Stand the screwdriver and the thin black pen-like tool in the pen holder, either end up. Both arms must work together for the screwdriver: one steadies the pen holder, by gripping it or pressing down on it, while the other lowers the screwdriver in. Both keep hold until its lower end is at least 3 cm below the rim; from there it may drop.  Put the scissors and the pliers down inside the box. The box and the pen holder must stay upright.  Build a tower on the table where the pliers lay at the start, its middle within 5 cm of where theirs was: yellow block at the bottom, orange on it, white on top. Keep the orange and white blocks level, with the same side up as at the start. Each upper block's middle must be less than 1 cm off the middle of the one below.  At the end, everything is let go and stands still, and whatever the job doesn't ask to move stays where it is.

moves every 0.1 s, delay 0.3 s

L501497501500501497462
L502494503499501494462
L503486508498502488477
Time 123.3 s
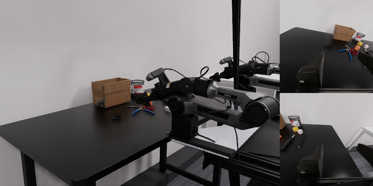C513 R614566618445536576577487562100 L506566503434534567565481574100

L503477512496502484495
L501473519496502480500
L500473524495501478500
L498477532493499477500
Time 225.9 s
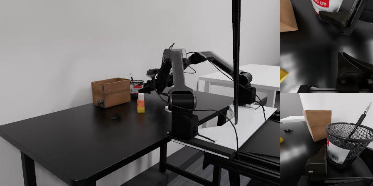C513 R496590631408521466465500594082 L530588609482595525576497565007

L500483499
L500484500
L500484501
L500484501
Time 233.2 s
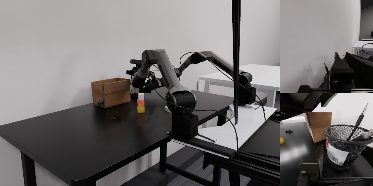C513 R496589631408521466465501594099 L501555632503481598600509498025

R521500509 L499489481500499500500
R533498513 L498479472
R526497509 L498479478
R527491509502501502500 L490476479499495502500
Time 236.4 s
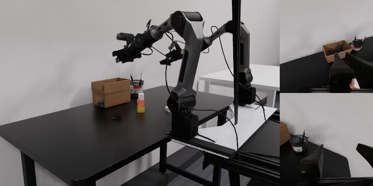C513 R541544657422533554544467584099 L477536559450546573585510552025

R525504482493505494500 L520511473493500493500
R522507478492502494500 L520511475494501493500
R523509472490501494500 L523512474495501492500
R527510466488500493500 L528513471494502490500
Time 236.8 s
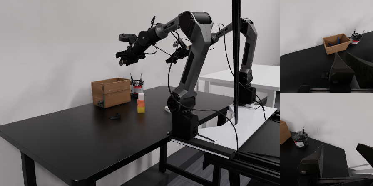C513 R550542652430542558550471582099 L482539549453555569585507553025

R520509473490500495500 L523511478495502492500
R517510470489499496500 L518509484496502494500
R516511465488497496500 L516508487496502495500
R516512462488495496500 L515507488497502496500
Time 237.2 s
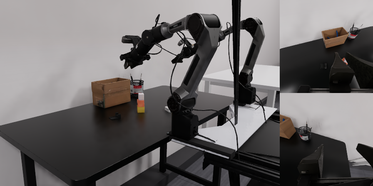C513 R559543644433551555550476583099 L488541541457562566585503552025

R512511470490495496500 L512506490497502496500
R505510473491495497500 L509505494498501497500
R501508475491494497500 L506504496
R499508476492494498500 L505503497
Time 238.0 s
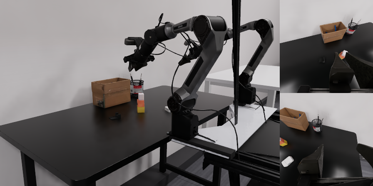C513 R565546627433564538544493589099 L493543537462566564586501551025

R497504488496496499500
R496503488496496499500
R495502488497496499500
R495502491498496499500
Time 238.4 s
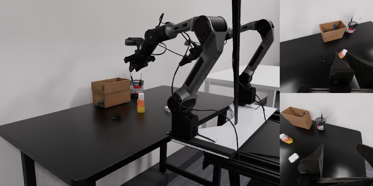C513 R565548623432566532541498591099 L494544536462567564586500551025

R496500495
R497500497
R497501498
R497501498
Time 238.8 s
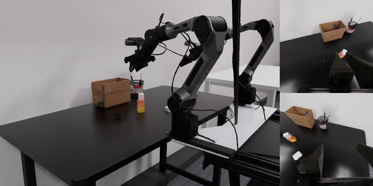C513 R564548620432567528539501592099 L494544536463567564586500551025

R497501498
R498501498
R499502499
R499502499
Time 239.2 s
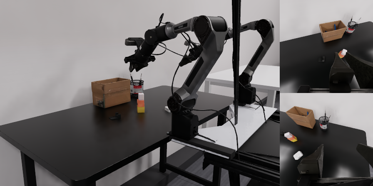C513 R564548620431567528538501593099 L494544536463567564586500551025

hold
hold
hold
hold
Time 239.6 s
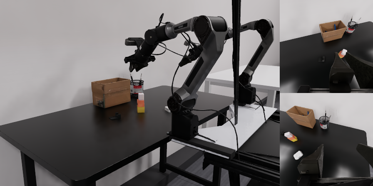C513 R563548620431568527537501593099 L494544536463567564586500551025

hold
hold
hold
hold
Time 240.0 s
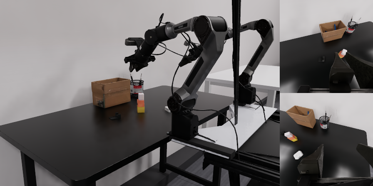C513 R563548620431568527537501593099 L494544536463567564586500551025

hold
hold
hold
hold
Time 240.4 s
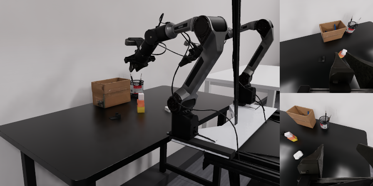C513 R563548620431568527537501593099 L494544536463567564586500551025

hold
hold
hold
hold
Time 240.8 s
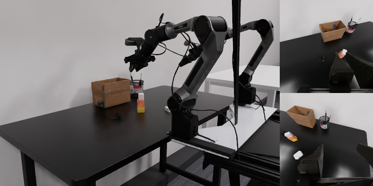C513 R563548620431568527537501593099 L494544536463567564586500551025

done
